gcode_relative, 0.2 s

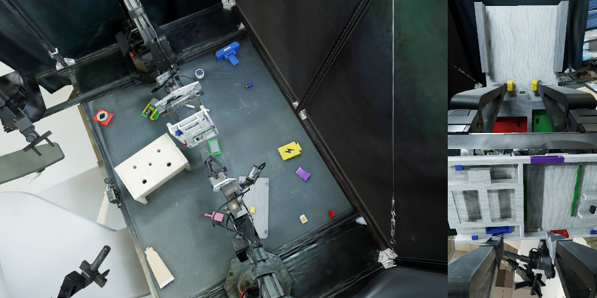R 19 -65 247, -1 100 3, 17 3 -99, 37. L 24 34 241, -2 -99 11, -98 0 -17, 42. Camera -40 -298 1037, 13 27 -95, 90 -44 0

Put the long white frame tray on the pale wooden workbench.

T1 G91 G1 X-0.5 Y0.0 Z0.9 A0.0 B0.0 C0.0 S36.0
T2 G91 G1 X-0.4 Y-0.2 Z0.1 A0.2 B-0.1 C0.0 S0.0
